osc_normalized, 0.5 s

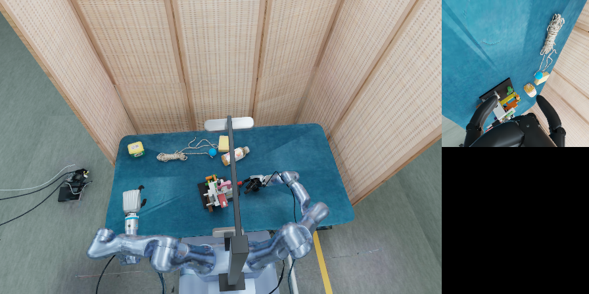R 383 -112 74, -23 97 0, 69 16 -71, 88, tips -42 82 132, -51 153 137, -52 87 95, -55 85 65, -70 83 53. L 332 409 206, 53 -50 -69, 82 7 57, 51, tips 25 94 124, 45 132 141, 38 76 82, 48 74 63, 62 70 51. Camera -181 36 1406, 54 -2 -84, -6 -100 -1

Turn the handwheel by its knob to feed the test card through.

[0.063, 0.015, 0.174, -0.001, 0.003, -0.001, -1.00, 0.000, 0.000, 0.000, 0.000, 0.000, 0.000, 0.000, 0.000, 0.000, 0.000, 0.000, 0.000, 0.000, 0.000, 0.000, 0.000, 0.000, 0.000, 0.000, 0.000, 0.000, -0.10, 0.000, 0.000, 0.000, 0.000, 0.000, 0.000, 0.000, 0.000, 0.000, 0.000, 0.000, 0.000, 0.000, 0.000, 0.000]
